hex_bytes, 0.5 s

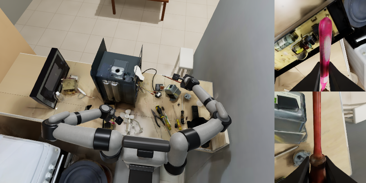R 370 1091 639, -1 94 35, 39 -32 86, 22. L -192 1125 375, -24 97 -10, -48 -21 -85, 12. Camera 1242, 2 89 46, 100 -2 0

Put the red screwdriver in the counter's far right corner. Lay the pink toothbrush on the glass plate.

624A9294F7C681D7B6FFF4C995B8CD79D8BE6C8FFF
